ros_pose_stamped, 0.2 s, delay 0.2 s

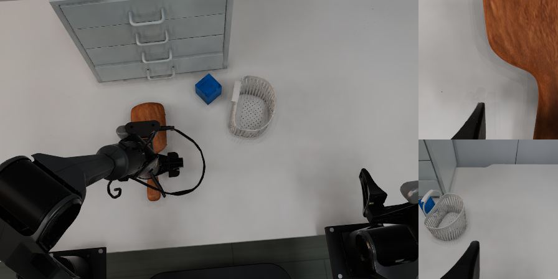R 108 -299 304, 87 5 -49, 4 -100 -3, 100. L 220 135 35, 11 1 -99, -1 -100 -1, 86. Camera -1 19 928, 30 -3 -95, -10 -100 0
right_pose: {position: {x: 0.1075, y: -0.2991, z: 0.3045}, orientation: {x: -0.864, y: -0.010, z: -0.503, w: 0.025}}
right_gripper: {position: 0.0998}
left_pose: {position: {x: 0.2202, y: 0.1354, z: 0.0350}, orientation: {x: -0.998, y: 0.004, z: -0.055, w: 0.006}}
left_gripper: {position: 0.0857}

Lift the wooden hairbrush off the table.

left_pose: {position: {x: 0.2200, y: 0.1361, z: 0.0347}, orientation: {x: -0.999, y: 0.002, z: -0.054, w: 0.006}}
left_gripper: {position: 0.0822}
